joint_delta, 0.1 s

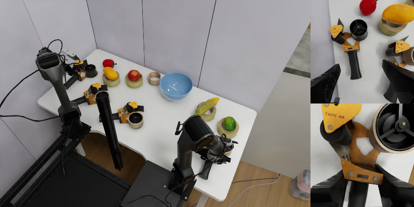R joints -38 86 -18 49 19 -93, 190 -386 34, 31 6 -95, 18 -98 0, 55. L joints 58 94 -59 -36 49 86, 263 546 150, 48 -2 -88, -10 -99 -4, 96. Camera -435 -399 1144, 56 30 -77, 48 -88 1

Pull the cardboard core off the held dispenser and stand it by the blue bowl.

R498476489439526565475 L483491506496503505501
